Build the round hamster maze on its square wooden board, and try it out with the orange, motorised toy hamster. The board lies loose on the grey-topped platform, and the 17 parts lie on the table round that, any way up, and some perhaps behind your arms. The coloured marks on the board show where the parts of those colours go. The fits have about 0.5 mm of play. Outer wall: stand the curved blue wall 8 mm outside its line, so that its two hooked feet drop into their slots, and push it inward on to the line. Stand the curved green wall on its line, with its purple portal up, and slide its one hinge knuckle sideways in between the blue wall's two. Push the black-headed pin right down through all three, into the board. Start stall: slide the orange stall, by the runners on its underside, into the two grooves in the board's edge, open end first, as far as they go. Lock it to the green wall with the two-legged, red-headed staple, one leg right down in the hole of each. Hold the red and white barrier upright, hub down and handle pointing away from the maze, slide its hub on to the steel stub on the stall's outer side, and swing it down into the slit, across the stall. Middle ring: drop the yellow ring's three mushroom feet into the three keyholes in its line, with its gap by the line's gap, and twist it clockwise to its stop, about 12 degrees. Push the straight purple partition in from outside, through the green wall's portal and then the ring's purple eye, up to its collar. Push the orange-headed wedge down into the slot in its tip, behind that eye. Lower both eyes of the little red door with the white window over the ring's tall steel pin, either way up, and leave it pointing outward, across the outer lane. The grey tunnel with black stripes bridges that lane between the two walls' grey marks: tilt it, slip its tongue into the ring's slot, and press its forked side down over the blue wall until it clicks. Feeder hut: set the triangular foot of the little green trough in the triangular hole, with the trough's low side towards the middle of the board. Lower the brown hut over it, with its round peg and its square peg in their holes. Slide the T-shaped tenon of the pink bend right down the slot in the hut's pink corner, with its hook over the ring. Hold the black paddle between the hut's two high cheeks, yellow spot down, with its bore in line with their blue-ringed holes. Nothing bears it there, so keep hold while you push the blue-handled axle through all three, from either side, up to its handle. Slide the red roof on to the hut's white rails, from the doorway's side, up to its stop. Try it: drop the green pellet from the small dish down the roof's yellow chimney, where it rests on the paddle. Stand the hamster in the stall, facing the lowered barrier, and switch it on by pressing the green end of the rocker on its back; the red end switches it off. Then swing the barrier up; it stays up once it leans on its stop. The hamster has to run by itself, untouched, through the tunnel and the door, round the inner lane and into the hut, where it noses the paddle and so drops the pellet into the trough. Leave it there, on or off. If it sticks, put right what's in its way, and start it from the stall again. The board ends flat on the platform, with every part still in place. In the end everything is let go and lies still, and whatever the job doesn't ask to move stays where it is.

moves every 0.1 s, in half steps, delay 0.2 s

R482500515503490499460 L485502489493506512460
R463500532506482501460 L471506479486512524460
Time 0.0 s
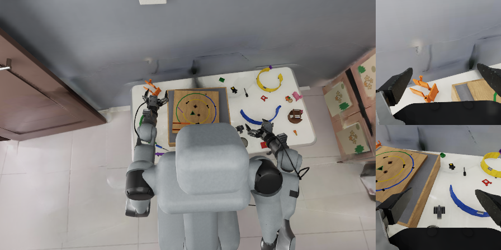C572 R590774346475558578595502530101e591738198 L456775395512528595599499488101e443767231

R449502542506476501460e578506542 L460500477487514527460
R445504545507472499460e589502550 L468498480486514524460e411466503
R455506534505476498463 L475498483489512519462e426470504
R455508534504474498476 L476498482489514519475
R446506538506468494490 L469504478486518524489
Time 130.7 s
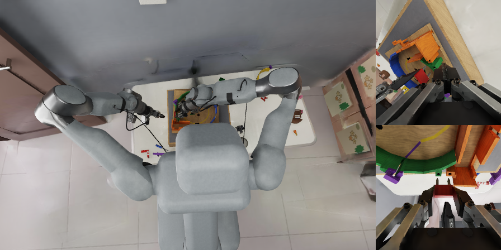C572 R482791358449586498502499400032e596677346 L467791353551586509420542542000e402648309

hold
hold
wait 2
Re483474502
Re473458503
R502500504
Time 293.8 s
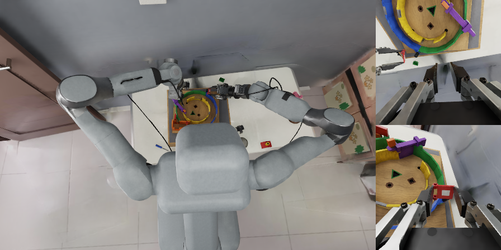C572 R528777389429560536514462591036e643692307 L498758383517593533402514511021e413648319

R460482489498500512490 L516500495504508500500
R464482491497500514490 L515502497504508500500
R457478492495502518490 L516502500507510499500
R457480492496502516490 L518504496505510498500
R465484492498502512490 L514504496504506500500
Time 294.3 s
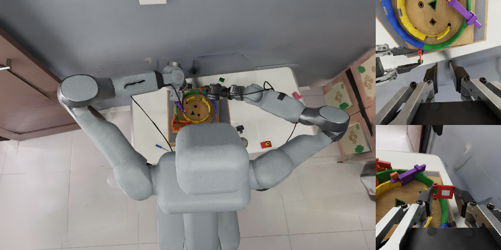C572 R515770387420549535522469592036e641694310 L501758384519591537403512520021e414648320

R473488494497500510490 L511502497504504500500
R477488492498500508490 L511504497504506500500
R482488495499500506490 L509504500503506499500
R485490494499500506490 L507506499
R486490497499500506490 L504506500502502501500
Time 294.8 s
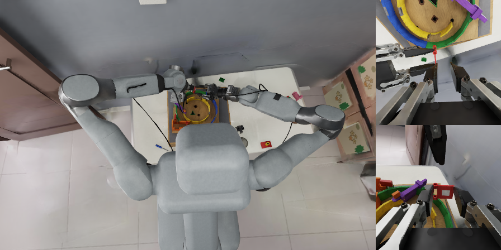C572 R507766386416542535526473593036e639696312 L504758384521589540404511526021e414648321

R487492495 L504504500503504502500
R487492495500500504490 L504504500
R487492495499500506490 L505506498503502499500
R490494497 L503506499
R496496500 L500506496
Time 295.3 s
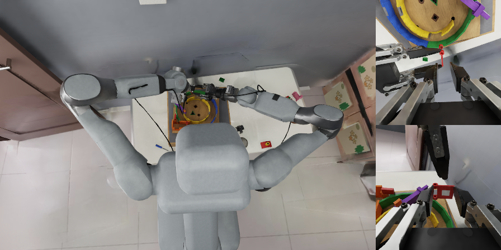C572 R504763385414538535527475593036e638697313 L506759385522588542405510529021e415649321

hold
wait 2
L500508500
L501514503
L498518503
L499518506
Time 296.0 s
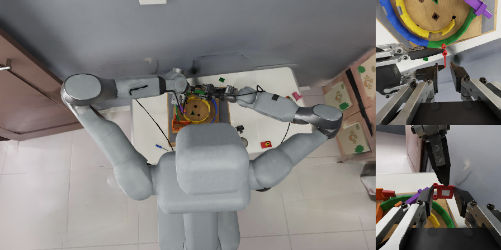C572 R503763385414537535528476593036e638697313 L506760384522588542405510529021e415649322

L501518507
L502516508
L502514508
L505512507
L505514507
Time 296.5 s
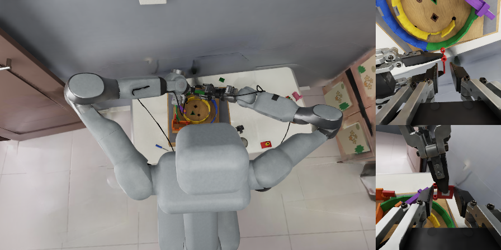C572 R503763385414537535528476593036e638697313 L506764385523588542405510529021e416652324

L503514506
L502510505
L501504503497500501480
L501500503499500502480
L501498503500500500489
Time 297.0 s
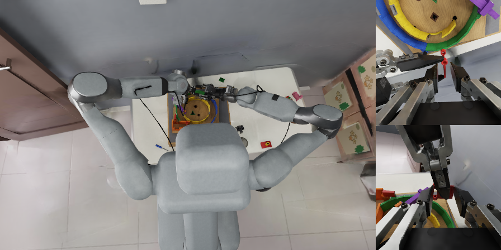C572 R503763385414537535528476593036e638697313 L507767387522588542405510529016e418653326

hold
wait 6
R500500500500500500514
R500500500500500500511
R500500500500500500509
hold
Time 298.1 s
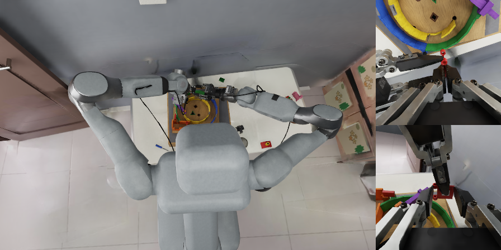C572 R503763385414537535528476593041e638697313 L507768387522588541405510529002e418653326

hold
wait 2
R510496494
R518492492
R523492492
R512496495
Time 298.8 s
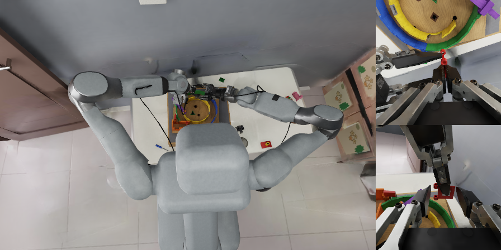C572 R504762384414537535528476593046e639697312 L507768387522588541405510529002e418653326

R509498496
R510498494
R515496494
R515496494
R515496494
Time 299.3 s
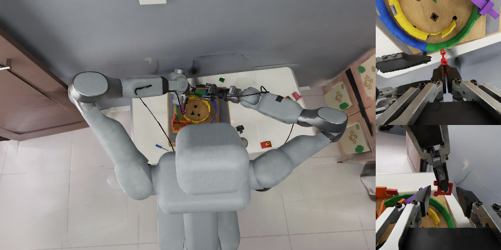C572 R507761383414537535528476593046e641696309 L507767387522588541405510529003e418653326

R510498494
R506500497
hold
hold
hold
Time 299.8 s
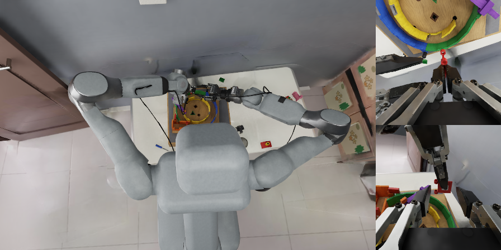C572 R510760383414537535528476593046e642695307 L507767387522588541405510529003e419653326

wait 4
R517514503495498497500 L511512504498502503498
R535526504491498495500 L521524507494504506498
R554536514488502493500 L533534507493504508498
R559542513485502489500 L533538512492504509498
R554538514489500491500 L532536509491506508498
R555536513489500491500 L532538513492504509498
R559542513487502490500 L536542513492504509498
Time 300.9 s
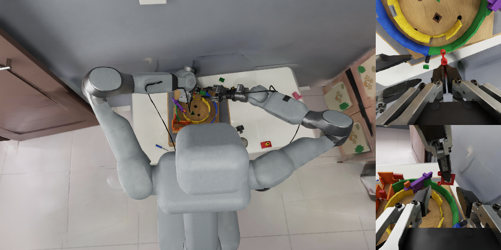C572 R520767383416545529525484596046e643694305 L513774389518592536406506533003e428656332

R559540513487502490500 L538542510491506508498e549544532
R555540513489502491500 L530538512492504507498e536548525
R548534513491502492500 L526534510493502505498
R538528510491502492500 L519528506494504506498
R528522507493500496500 L515522506495502504498
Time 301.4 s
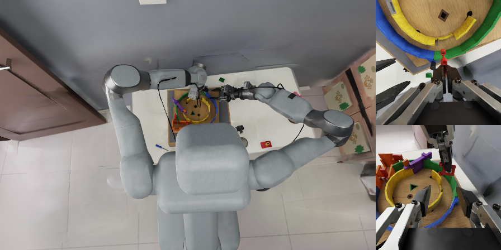C572 R533777385419554524524492597046e643694305 L521783392512595529407501536003e440663339

R519516506495500497500 L511520504496502502498e508534509
R513512505 L505514498e496534507
R508510502497500498500 L506514497
R508512502 L503514499
R509512505497500498500 L501516498
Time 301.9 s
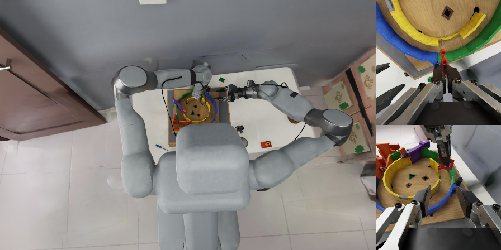C572 R539782386421558521523496597046e643694306 L524787393510596526408499538003e445669342

R508512502 L502516497499500502498
R507512504497502498500 L501516498e500526504
R508514502 L501516498499502502498e495530504
R504510500497500498500 L502514497
R503506499 L501508498
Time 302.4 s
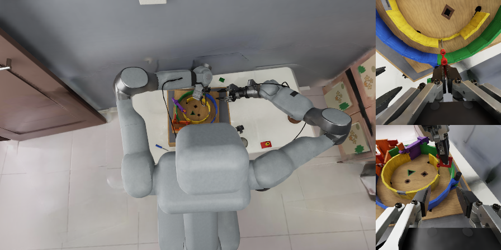C572 R541784387422560520524498597046e642694307 L524790393509596526408498539003e445673342

hold
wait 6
L500504500498496499498
L497510501498492499498
L499512502
L500510500
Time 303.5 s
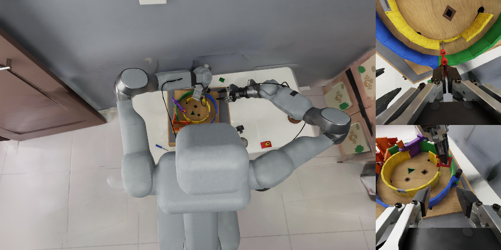C572 R542785387423560519524499597046e642694307 L524792393509596525407499538003e445675343

L501508498
L501506498e495520502
L501506498e493522501
L501506498
L500506500
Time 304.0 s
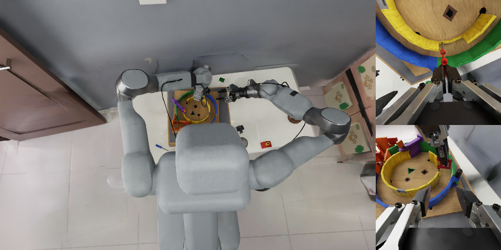C572 R542785387423560519524499597046e642694307 L524794393508596525407499536003e444678343

L500506500
L501508498
L501512498
L501512498e497520501
L501514498e497522501
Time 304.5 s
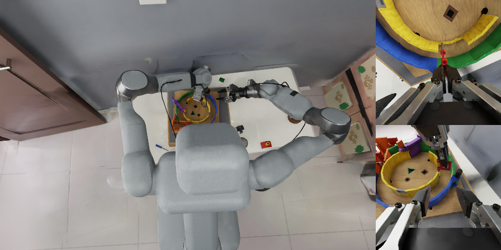C572 R542785387423560519524499597046e642694307 L524795393509596525407499536003e444680343

L501514498
L501510498
L501510498
L501514498
L501512498
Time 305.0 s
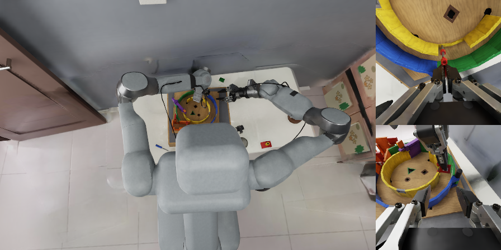C572 R542785387423560519524499597046e642694307 L524798393509596525407499536003e444683343

L501512498
L501514498
L499514497e498518499
L499514497e498520499
L501514498
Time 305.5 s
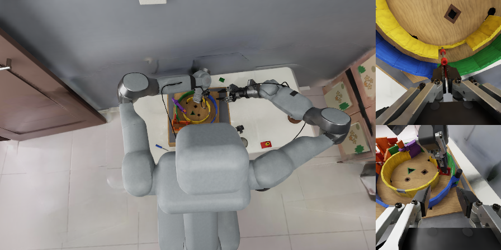C572 R542785387423560519524499597046e642694307 L524801393509596525407499536003e444685343

L501510498
L501506498
L501506498
L501508498
L501508498
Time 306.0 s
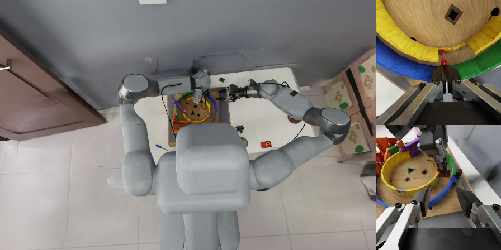C572 R542785387423560519524499597046e642694307 L524803393509596525407499536003e444688343

L501506498
L501504498
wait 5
L501500498500500500517
L501500498500500500517
L498500499500500500513
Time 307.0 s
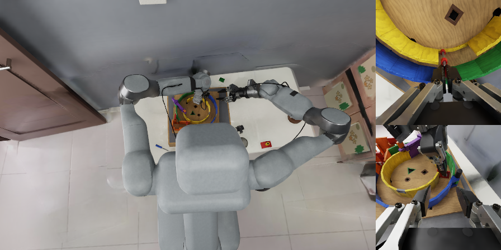C572 R542785387423560519524499597046e642694307 L524804393509596525407499536004e444689343

hold
hold
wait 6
R509508492499506497500 L497490498
R519514483499514493500 L496480495
R527518469498520492476 L497464494
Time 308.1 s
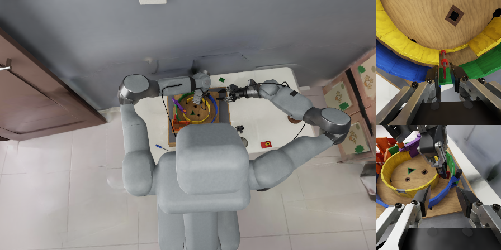C572 R542785387423561520525499597046e643694306 L524804393509596525407499536018e443688343

R523518463498522492476 L499452490
R525520459498522492484 L496452486501494494500
R526522455497522494500 L494458483501490487500
R530524455497524494500 L484468475496484479500
R529522457497524494500 L482472471494478474500
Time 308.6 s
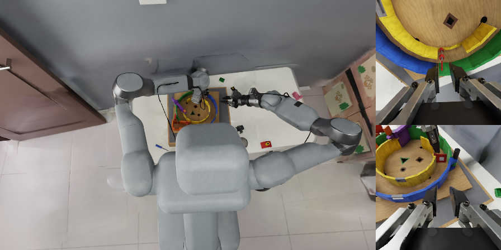C572 R550791381434567534543497590023e648692295 L522796390510596526406501533018e437684341

R527522456496524495500 L480476470495476472500
R527522456496524495500 L483478465493478471500
R532526451496524495500 L480480461491478472500
R533526450496524495500 L478478462489478471500
R536530449495526497500 L479478463489480471500
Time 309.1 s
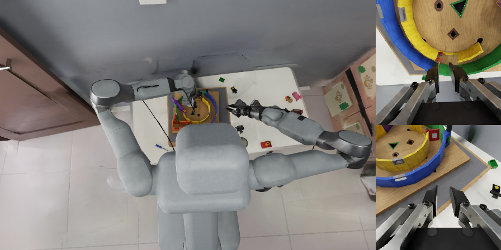C572 R560797373448572546563496577023e652690283 L516789384527593525404525512018e418684333

R535528451495526497500 L478480467488478473500
R536530452495524497500 L480480466486478472500
R535528451494524499500 L479480468486480472500
R540532449494526499500 L478480467485480473500
R541532447496526500500 L477480468484480475500
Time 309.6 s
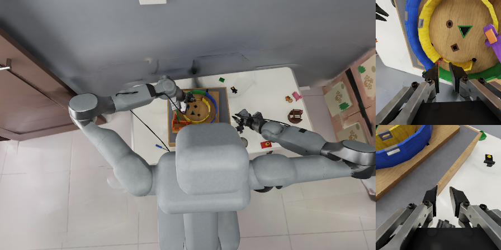C572 R570804362462575554580496560023e653688274 L510784376546586523413549490018e400688319

R525522464496514500500 L488486480491488483500
R524522465495514502500 L489488482491490483500
R530522471497518501500 L490484476488488480500
R529524466494516499500 L482490483490488485500
R519518474496512500500 L490488481490492485500
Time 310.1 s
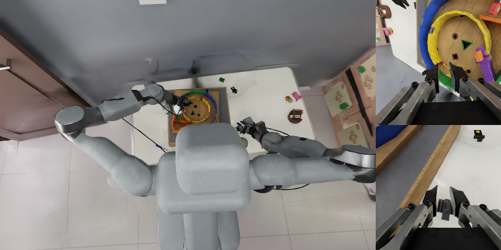C572 R579811354473577558589498545023e654687271 L506780370558578521427562472018e390690307

R518516480497512501500 L492486482490492485500
R516518479497510501500 L489490487491492488500
R512514486497508501500 L493492487493494489500
R510512490498506499500 L496494491493496492500
R506510497 L499498493495496493500
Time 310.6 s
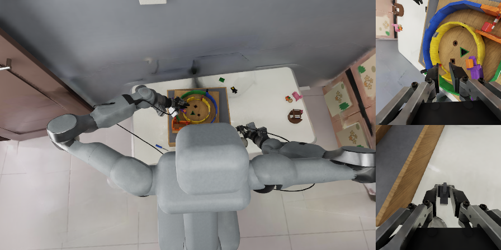C572 R585816348479579558594500535023e654687271 L502777365565573520437567461018e385691298

R503512499 L503500495497496494500
R504512505500502500500 L504504493496496495500
R504514505 L507504492494498494500
R503512502 L506504494495498493500
R503508499 L501504498
